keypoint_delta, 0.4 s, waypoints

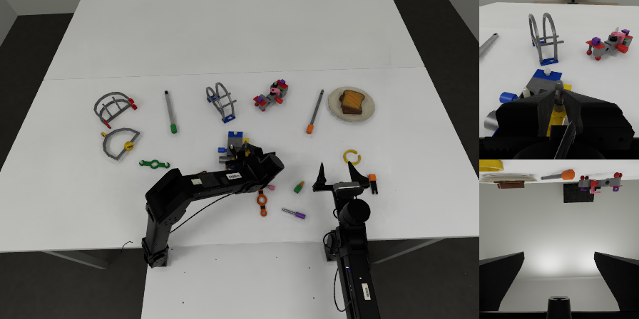R 296 797 418, -5 -7 100, -100 -3 -6, 88. L 5 833 520, -20 34 92, 98 0 21, 12. Camera 908, -2 87 49, 100 2 0

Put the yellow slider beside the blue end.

R500500500 L496501500491500498514500503
